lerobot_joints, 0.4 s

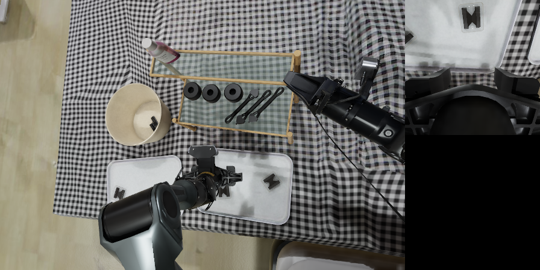R joints 41 161 -115 -27 -43 111, 483 223 367, 51 86 -1, 0 1 100, 9. L joints 25 144 -45 0 -16 21, 283 420 119, 21 8 -97, -8 99 6, 72. Camera 296 211 931, 11 31 -95, 8 -95 -30
{"right_j1.pos": 41.2, "right_j2.pos": 160.7, "right_j3.pos": -114.6, "right_j4.pos": -26.6, "right_j5.pos": -43.4, "right_j6.pos": 111.2, "right_grip.pos": 10, "left_j1.pos": 25.1, "left_j2.pos": 143.8, "left_j3.pos": -45.1, "left_j4.pos": -0.3, "left_j5.pos": -15.6, "left_j6.pos": 21.4, "left_grip.pos": 83}

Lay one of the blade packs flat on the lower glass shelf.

{"right_j1.pos": 41.4, "right_j2.pos": 160.7, "right_j3.pos": -114.6, "right_j4.pos": -26.5, "right_j5.pos": -43.3, "right_j6.pos": 111.2, "right_grip.pos": 0, "left_j1.pos": 31.8, "left_j2.pos": 162.5, "left_j3.pos": -43.6, "left_j4.pos": -0.5, "left_j5.pos": -33.6, "left_j6.pos": 23.7, "left_grip.pos": 84}
